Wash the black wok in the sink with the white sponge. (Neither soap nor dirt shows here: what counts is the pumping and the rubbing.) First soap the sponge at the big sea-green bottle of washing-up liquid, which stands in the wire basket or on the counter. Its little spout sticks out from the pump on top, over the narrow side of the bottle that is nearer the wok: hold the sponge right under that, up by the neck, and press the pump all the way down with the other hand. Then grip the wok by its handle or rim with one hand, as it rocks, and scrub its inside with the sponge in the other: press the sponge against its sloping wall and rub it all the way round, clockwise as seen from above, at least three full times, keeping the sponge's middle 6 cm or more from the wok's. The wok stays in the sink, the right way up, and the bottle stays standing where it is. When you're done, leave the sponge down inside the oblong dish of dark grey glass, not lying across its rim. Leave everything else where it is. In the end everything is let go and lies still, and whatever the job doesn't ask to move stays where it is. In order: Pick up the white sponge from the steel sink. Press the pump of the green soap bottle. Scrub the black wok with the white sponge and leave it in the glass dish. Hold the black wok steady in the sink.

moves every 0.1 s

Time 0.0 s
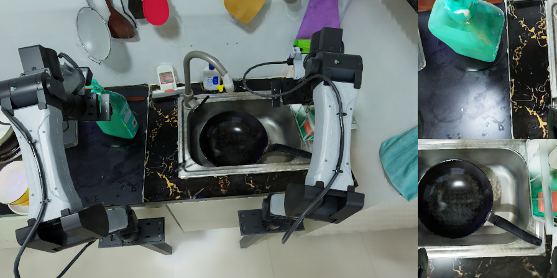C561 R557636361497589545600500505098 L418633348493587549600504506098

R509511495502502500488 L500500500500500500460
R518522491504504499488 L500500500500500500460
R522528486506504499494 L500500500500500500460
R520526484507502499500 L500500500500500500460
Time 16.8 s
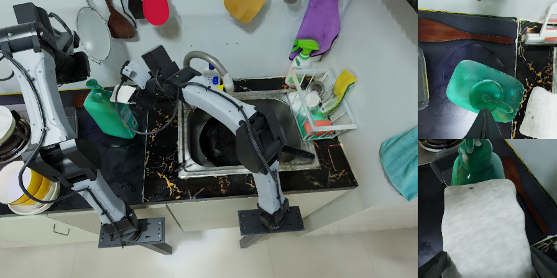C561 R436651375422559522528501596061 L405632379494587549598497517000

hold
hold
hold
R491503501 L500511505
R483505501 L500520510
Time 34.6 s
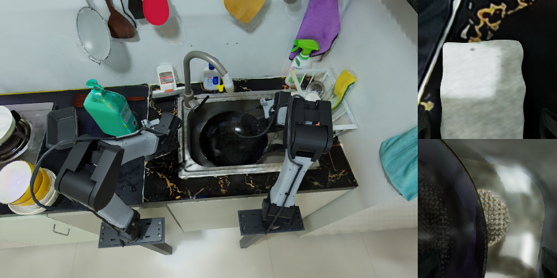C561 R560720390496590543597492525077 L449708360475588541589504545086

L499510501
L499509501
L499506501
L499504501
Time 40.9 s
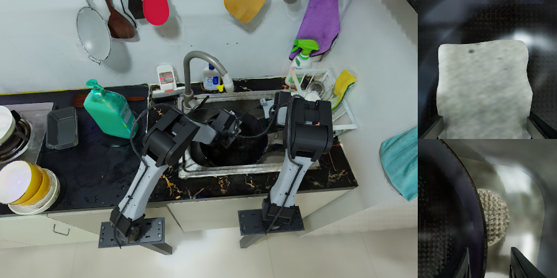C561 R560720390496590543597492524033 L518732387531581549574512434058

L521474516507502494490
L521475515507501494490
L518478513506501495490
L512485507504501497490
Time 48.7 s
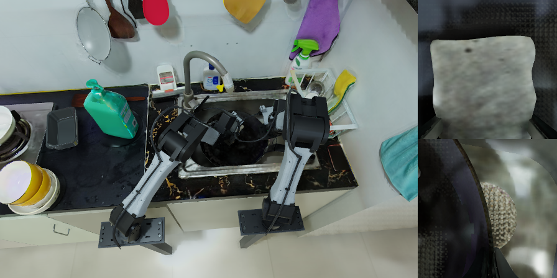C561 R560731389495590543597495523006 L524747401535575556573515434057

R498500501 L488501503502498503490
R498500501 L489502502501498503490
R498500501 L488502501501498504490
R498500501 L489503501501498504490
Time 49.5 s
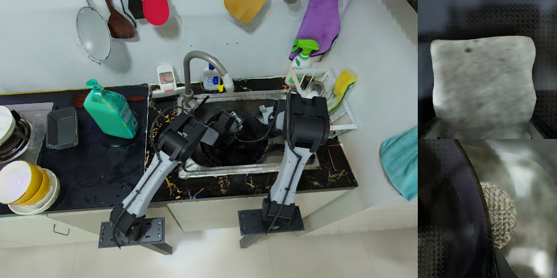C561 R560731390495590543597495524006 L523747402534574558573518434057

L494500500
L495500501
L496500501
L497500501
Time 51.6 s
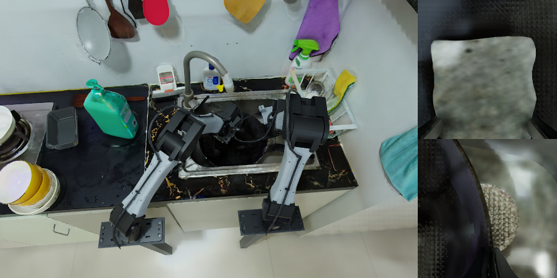C561 R560731390494590543597495524006 L514746397508592539578519440057

L529501498499500496490
L528502496500502495490
L528502495500503495490
L528501495500504495490
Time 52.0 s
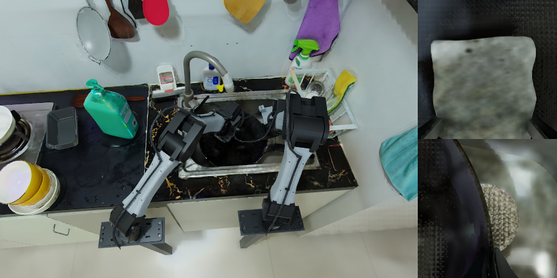C561 R560731390494590543597495524006 L515746398506592538579519441057

L528502495501504495490
L524502494500504495490
L517502495500503496490
L509500498499502497490
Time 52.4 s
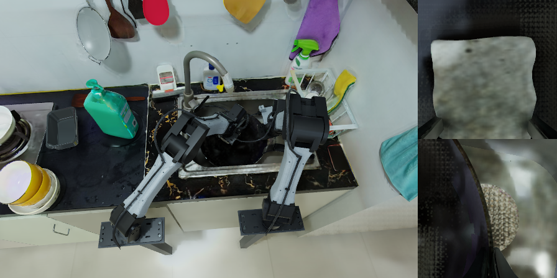C561 R560731390494590543597495524006 L520746397509592539578518440057

L505498501
L503498501
hold
hold
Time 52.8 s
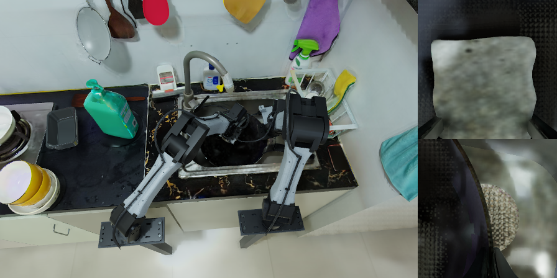C561 R560731390494590543597495524006 L521746397512592538578516439057

hold
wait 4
L536509490498488480490
L574517480495476459490
L581519447478474449490
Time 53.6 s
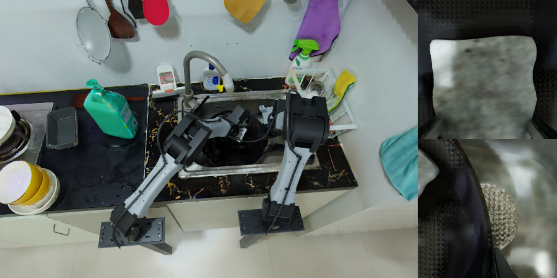C561 R560731389494590543597495523006 L532746399527585546588498452057

L576519416462481445490
R498499502 L552514391456502455490
R496499503501497499494 L532511374455519466490
R496499503501497499494 L502516365457537488490
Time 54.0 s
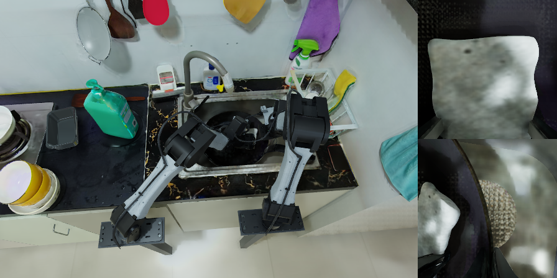C561 R561731389495590542598496521006 L545745383561572532578450463057

R496498503501497499494 L473522369463548507490
R496498503501497499494 L435524393470553531490
R496499503501497499494 L406526420479555546490
R497499503 L389527464493544556490
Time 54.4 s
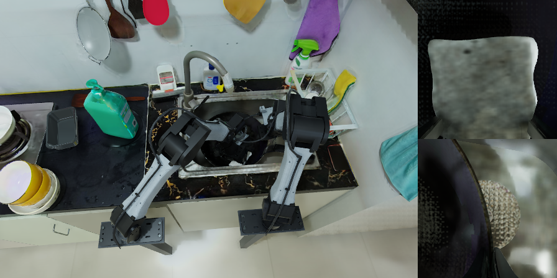C561 R559731389494590542597496523006 L528744359535592482574461446057

R500499503 L382530501508535563490
R503499503 L392529537524521559490
R504499503 L396525561534510555490
R504499503 L416517571533505541490
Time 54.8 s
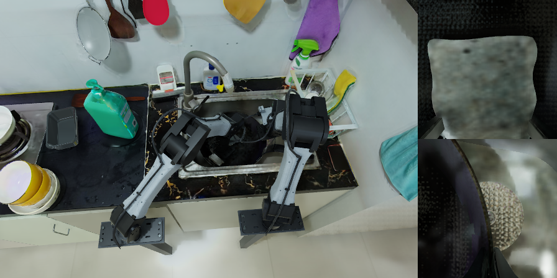C561 R558731389492590542597497524006 L508748369490600500570507429057

R505499503 L433509580531503529490
R506499503 L467502577526504510490
R507499503 L496496573522506497490
R506499502 L536500549519501480490
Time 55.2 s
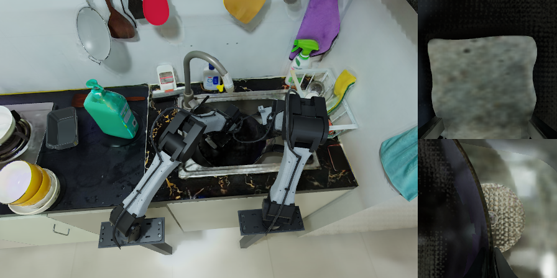C561 R558731389492590543597497524006 L506747392491595529569527433057

R505499502 L570504530517495466490
R504500501 L591509498505481454490
R504500501 L599516471492471448490
R502499502 L595515440475474443490
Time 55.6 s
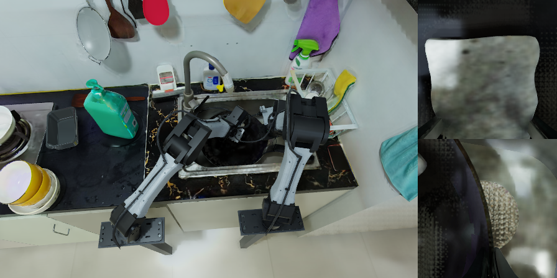C561 R560731389495590543597495522006 L531747399524585547588501452057

R499499503 L589512413462482439490
R498499503 L552512392455501453490
R497499503 L528515373452517466490
R497499503 L496521366456536490490
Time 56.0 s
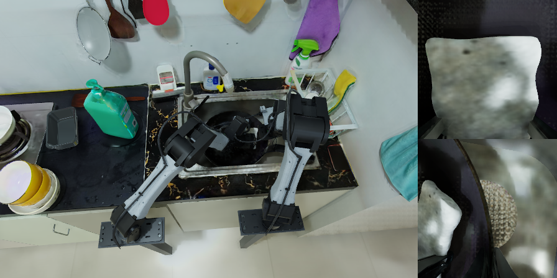C561 R560731389495590543597495522006 L545744384562572532578450463057

R497499503 L469525369462548509490
R497499503 L434526392470553531490
R498499503 L404529419478554546490
R498499502 L388529462493543557490
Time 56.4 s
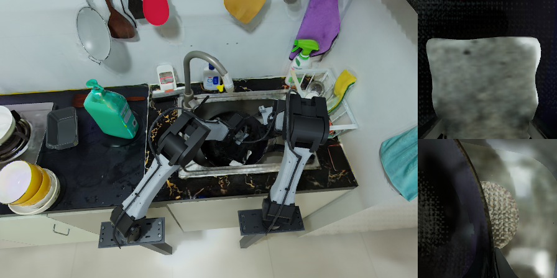C561 R560731389494590543597494525006 L528743360536592483574461446057

R500499502 L382531499508535564490
L392530533522521560490
R502500501 L396527558532510556490
R503500501 L416519569533505541490
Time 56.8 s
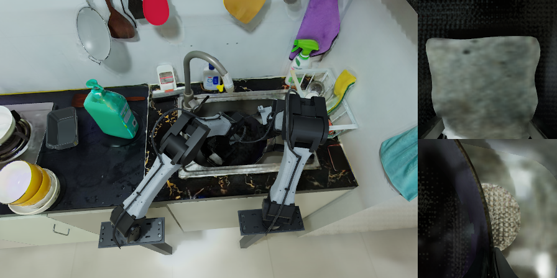C561 R559731390494590543596494526006 L508747370491600501571507430057

R503500500500503501494 L431511578530503529490
R504500500500503501494 L464503575525504512490
R504500500 L493499573522506498490
R503500500 L534502550519501481490
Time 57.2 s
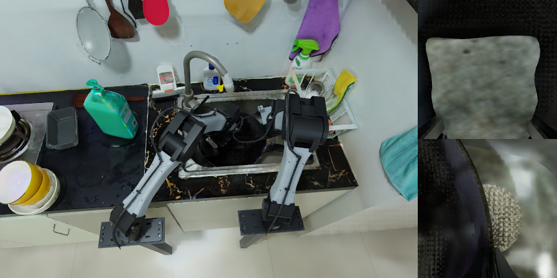C561 R558731390493590543596495526006 L507747393492595530569527433057

R503500500 L567506530517495467490
R503500500 L590511495505482455490
R503500500 L601516468492472448490
L595514438474474443490
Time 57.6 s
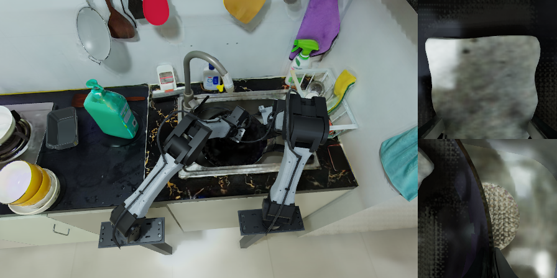C561 R560731389494590543597495524006 L532747399525584547588500452057

L584513413461481441490
R498500501 L550514392455501454490
R497499501 L529515372453518465490
R496499501 L498521365456536490490
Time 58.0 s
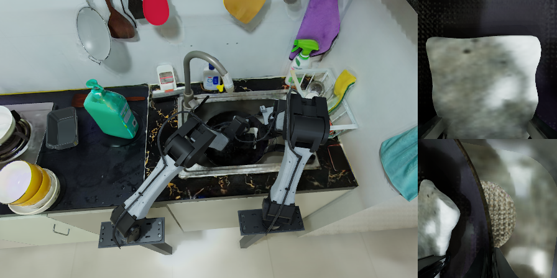C561 R561731389495590542597494523006 L545744384562571533578450463057

R496499501 L470524369461548509490
R496499501 L435526392469553531490
R496499501 L406529419478555545490
R496499501 L389529462493544557490
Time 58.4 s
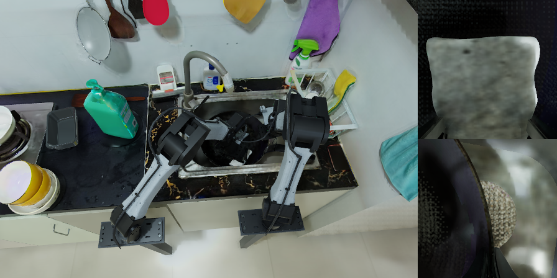C561 R561731389495590542597494523006 L528743360536592483574461446056

R497499501 L381532497507535564490
R497499501 L390532530522521560490
R498499501 L394529555532510556490
L414521567532505542490
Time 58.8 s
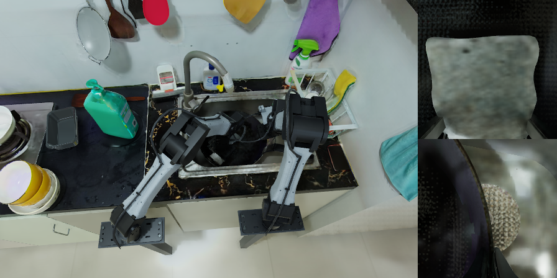C561 R559731390494590543597495525006 L508746370492600501571507430056

R502500499 L431513576530503530490
R503500499 L464505575525504512490
R502500499 L491499572522506499490
L531502550519500482490
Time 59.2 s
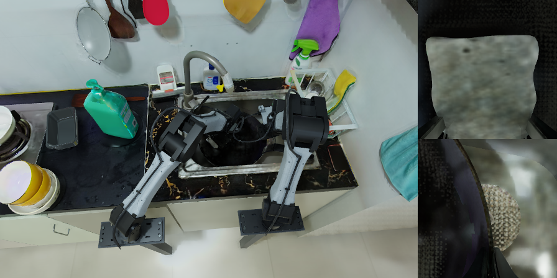C561 R559731390493590543597495525006 L507746392492595530569527433056

L565506531517495467490
L588512496504482456490
L600517468491472448490
L595514438474474443490
